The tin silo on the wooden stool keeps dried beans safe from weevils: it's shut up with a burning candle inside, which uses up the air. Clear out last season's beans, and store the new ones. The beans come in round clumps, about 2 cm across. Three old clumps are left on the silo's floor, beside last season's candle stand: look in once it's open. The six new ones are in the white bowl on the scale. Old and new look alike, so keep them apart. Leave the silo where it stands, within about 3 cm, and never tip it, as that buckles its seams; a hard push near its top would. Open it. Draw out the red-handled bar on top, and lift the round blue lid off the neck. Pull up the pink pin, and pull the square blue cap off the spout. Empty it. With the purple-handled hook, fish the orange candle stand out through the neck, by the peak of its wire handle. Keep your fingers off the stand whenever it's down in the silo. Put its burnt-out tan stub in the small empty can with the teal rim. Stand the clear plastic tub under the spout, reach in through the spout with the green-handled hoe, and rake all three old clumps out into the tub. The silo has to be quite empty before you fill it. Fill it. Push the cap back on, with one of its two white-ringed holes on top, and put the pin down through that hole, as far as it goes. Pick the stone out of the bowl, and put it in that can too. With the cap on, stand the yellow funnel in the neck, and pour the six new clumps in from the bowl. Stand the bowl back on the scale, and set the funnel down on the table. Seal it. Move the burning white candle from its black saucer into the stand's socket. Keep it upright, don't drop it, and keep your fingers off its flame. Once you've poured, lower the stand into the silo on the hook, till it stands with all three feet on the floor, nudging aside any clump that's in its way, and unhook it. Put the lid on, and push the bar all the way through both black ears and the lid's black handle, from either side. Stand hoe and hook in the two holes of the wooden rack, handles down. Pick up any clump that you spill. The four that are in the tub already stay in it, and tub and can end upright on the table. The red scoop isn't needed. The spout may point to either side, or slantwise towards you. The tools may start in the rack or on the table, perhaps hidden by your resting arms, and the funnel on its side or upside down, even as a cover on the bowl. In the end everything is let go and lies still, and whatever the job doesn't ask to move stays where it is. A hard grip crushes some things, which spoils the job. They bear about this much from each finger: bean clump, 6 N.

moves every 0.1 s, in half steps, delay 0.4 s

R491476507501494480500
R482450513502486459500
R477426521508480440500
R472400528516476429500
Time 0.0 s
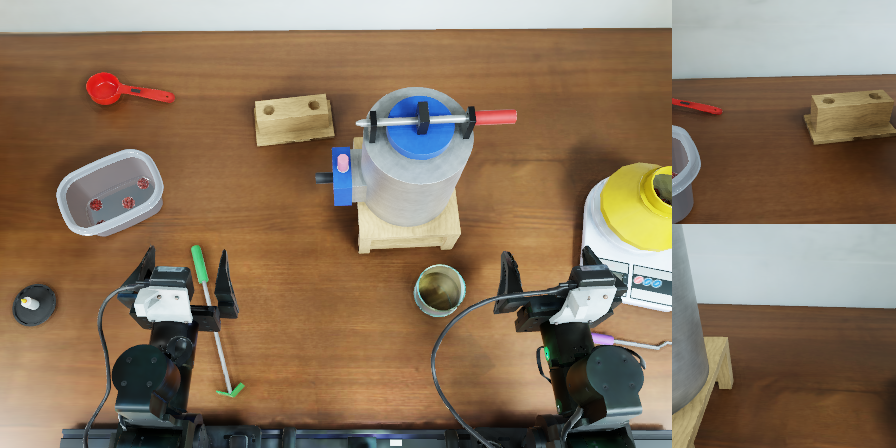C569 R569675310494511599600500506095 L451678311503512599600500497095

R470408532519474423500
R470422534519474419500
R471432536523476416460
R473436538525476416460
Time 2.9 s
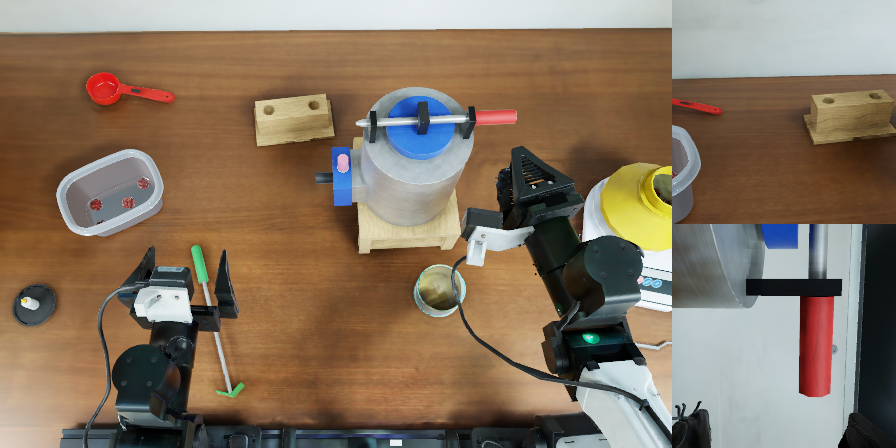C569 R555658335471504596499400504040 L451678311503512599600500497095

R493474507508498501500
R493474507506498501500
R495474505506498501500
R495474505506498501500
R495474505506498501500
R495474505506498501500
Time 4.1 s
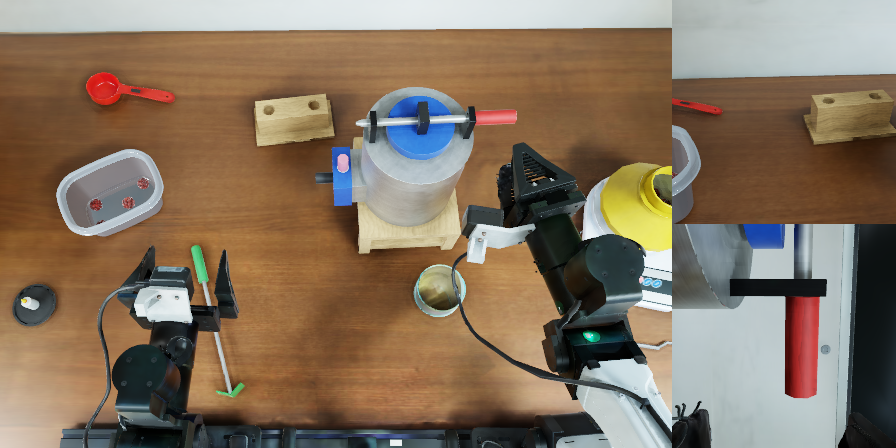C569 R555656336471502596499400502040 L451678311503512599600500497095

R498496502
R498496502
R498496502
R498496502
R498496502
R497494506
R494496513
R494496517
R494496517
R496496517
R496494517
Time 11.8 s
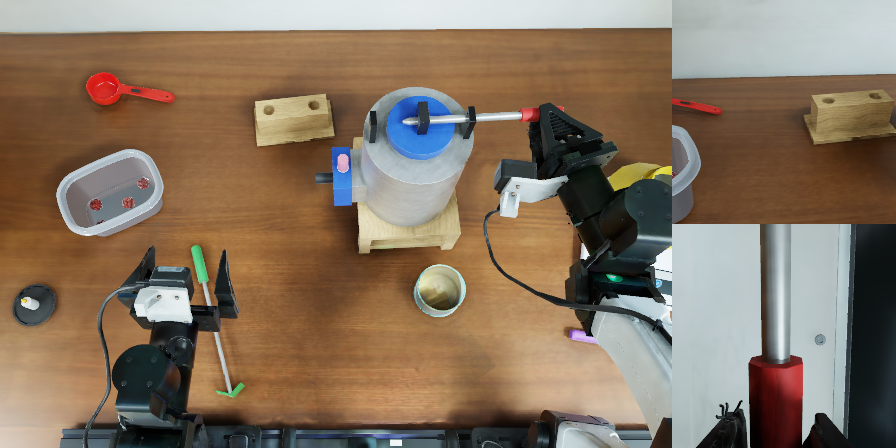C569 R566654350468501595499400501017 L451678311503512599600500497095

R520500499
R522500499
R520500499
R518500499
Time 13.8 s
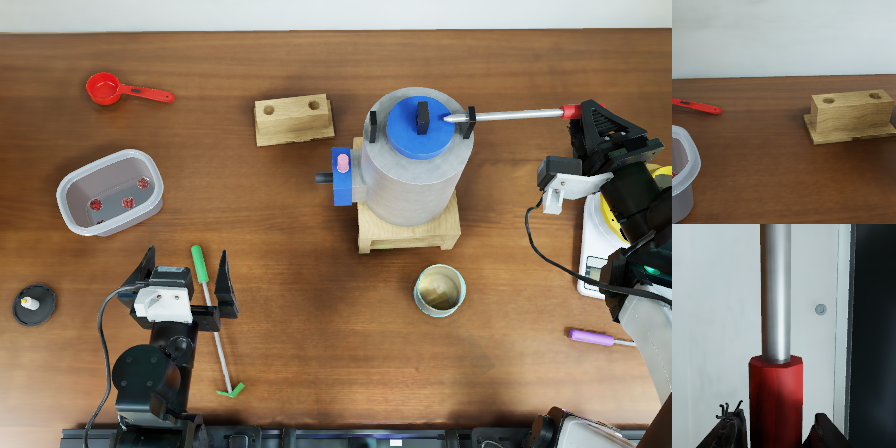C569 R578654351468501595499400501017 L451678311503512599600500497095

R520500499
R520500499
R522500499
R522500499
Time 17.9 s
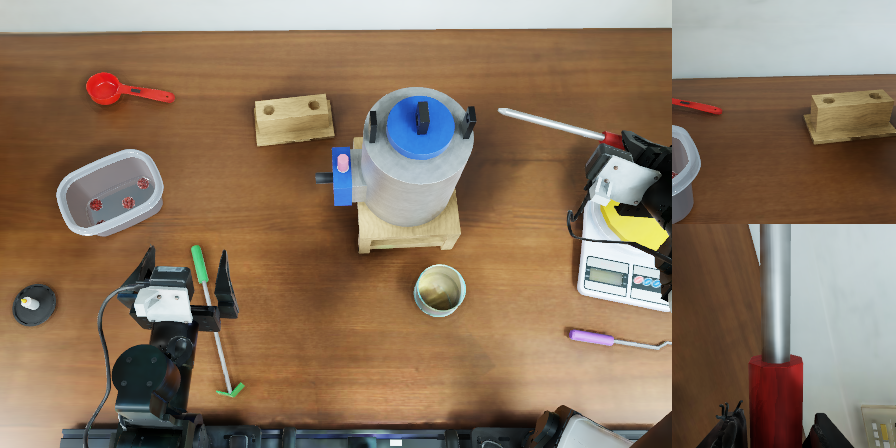C569 R596671347484547587529418549017 L451678311503512599600500497095

R486558486443544522490
R484566484441544522490
R479570483443544522490
R473584482443544522490
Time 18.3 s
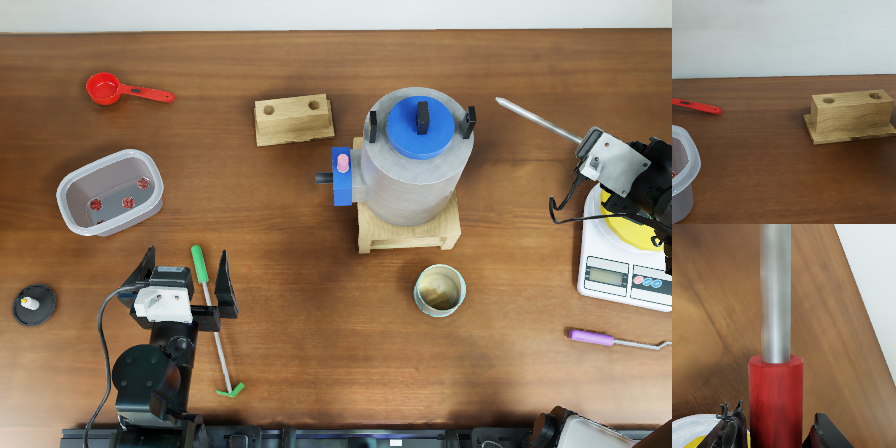C569 R593676343492571570548441566017 L451678311503512599600500497095

R467598480443544524490
R469612478450540521490
R471618478458536518490
R477604479469526512490
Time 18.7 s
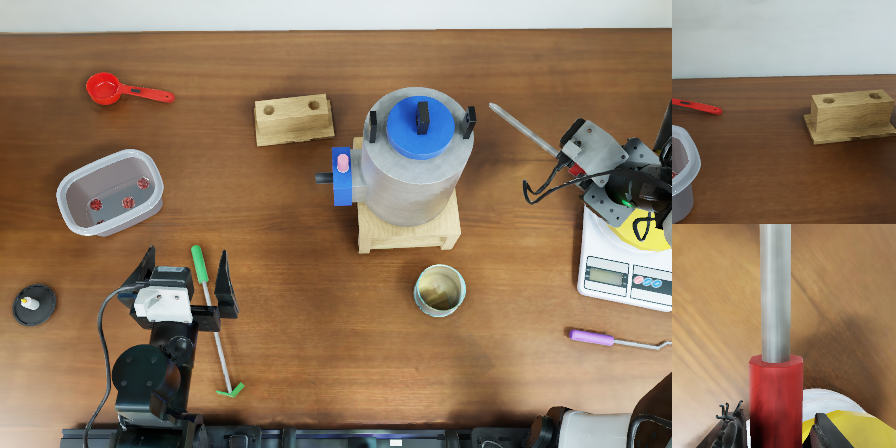C569 R590688340492590543567473569017 L451678311503512599600500497095

R479594479479516507490
R480580473484508504490
R481572468486504502490
R484566470488502502490
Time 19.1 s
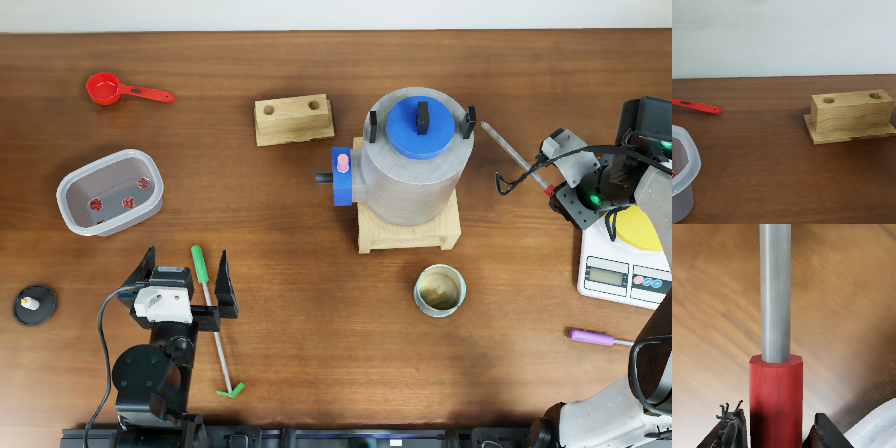C569 R587706340488596524580495560017 L451678311503512599600500497095

R484566470488500502490
R484552470488500502490
R483538468486498502490
R484524472490498499490
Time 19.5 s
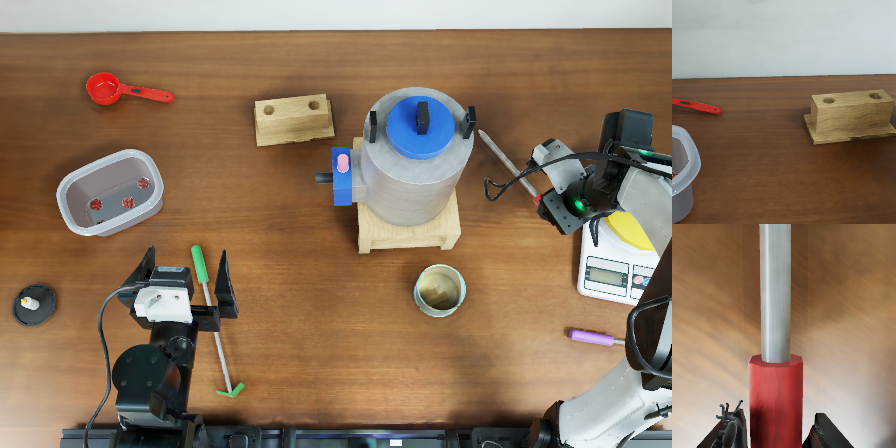C569 R586715340488597523583497556017 L451678311503512599600500497095

R484520474490498499490
R486520474490498499490
R486520474490498501490
R486520474490498501490
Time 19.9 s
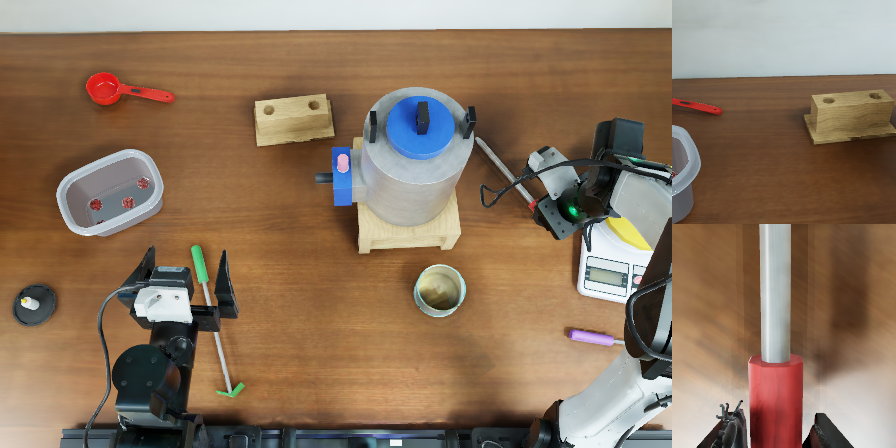C569 R586719339487597522583498556017 L451678311503512599600500497095

R486520474490498499490
R486520474490498499490
R486520474490498501490
R486520474490498501490
R486520474490498501490
R486520474490498501490
R486520474490498501490
R486518476492498501490
R492512483494500499490
R497506490
R499502494
R499502494
R499502494
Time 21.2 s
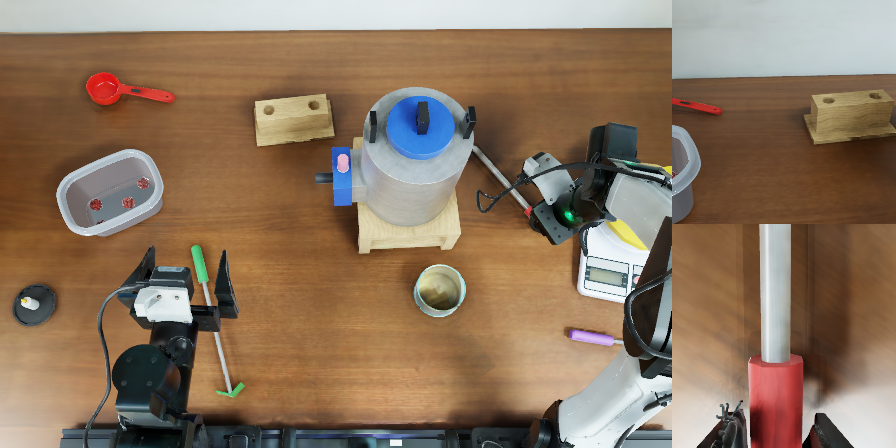C569 R585721337487597519582500557017 L451678311503512599600500497095

R499502494
R499502494
R499502496
hold
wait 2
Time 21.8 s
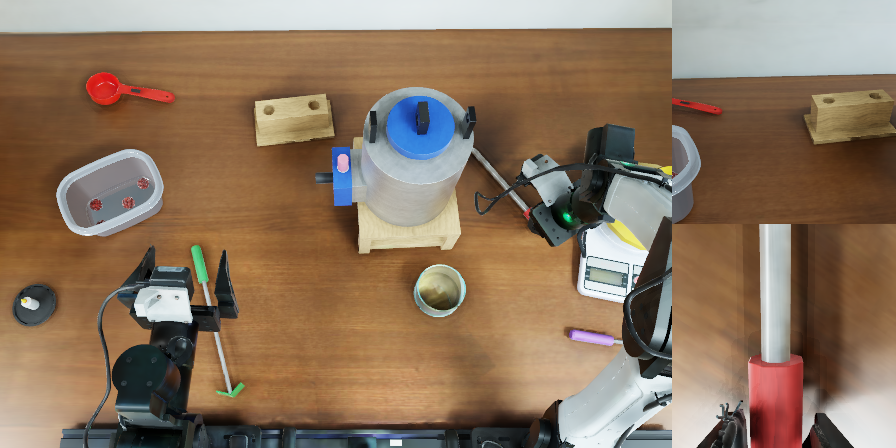C569 R584721336487598518583501556017 L451678311503512599600500497095

R500498500500500500520
R500498500500500500520
R500498500500500500516
hold
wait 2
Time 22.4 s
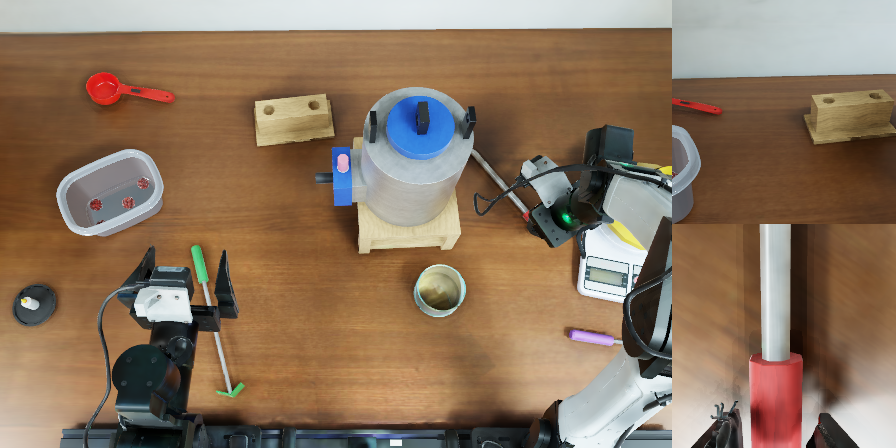C569 R584722336487598517583501556035 L451678311503512599600500497095

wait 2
R502474500504500499500
R504448499506500499500
R508422503512500498500
R514402514520500497500
R517398522522498497500
R515400524522498497500
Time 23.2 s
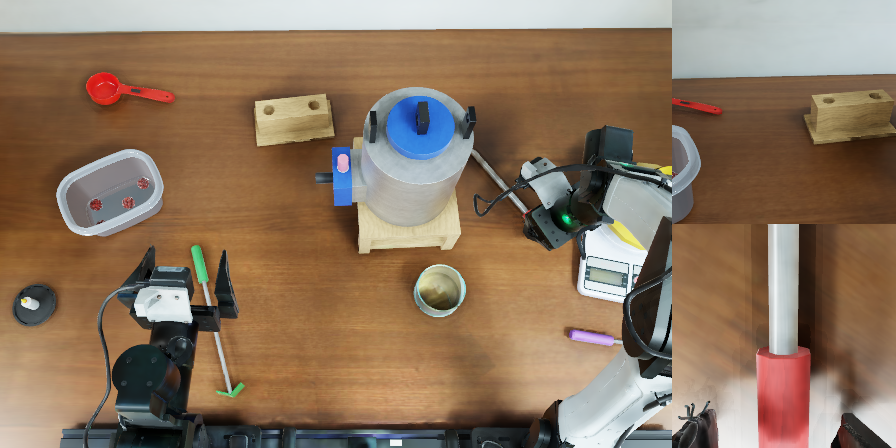C569 R584721334487598514583503556035 L451678311503512599600500497095

R516424528520498497500
R516446528518498497500
R496436515520504499500
R478412499522510499500
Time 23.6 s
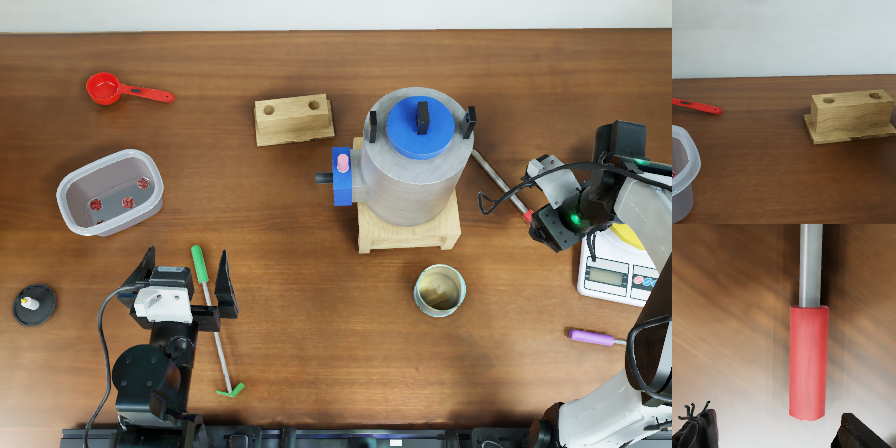C569 R583710332487598516582501557035 L451678311503512599600500497095

R454384488524516501500
R436380477520520501500
R430390474517522504500
R432392477517526506500
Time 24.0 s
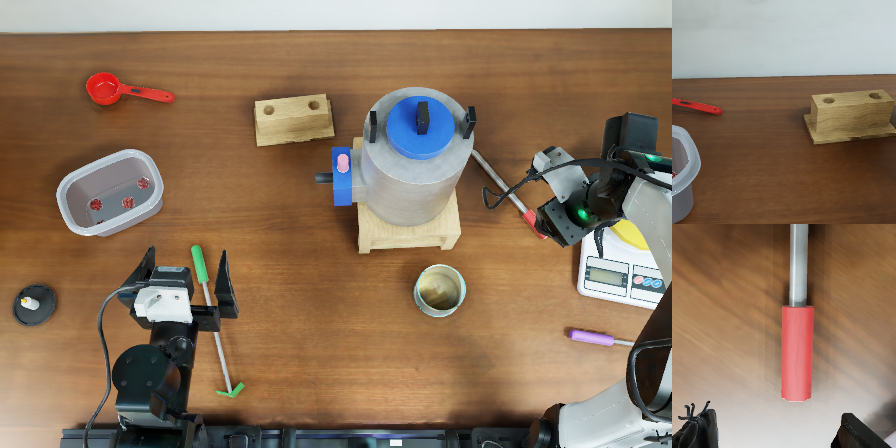C569 R583703333489597522583497555035 L451678311503512599600500497095

R431386485519528507500
R431374496523528507500
R428368504527530508500
R428368504528530510500
